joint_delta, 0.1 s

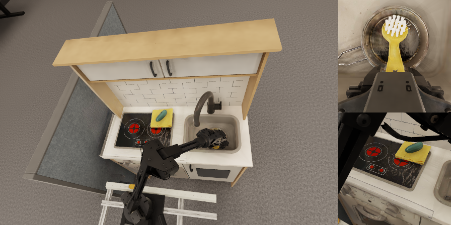R joints -45 35 6 8 44 -53, 284 -265 -15, 13 0 -99, 5 -100 1, 39. Camera 10 -251 764, 47 24 -85, 15 -97 -19

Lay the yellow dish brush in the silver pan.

R500484500498512502501
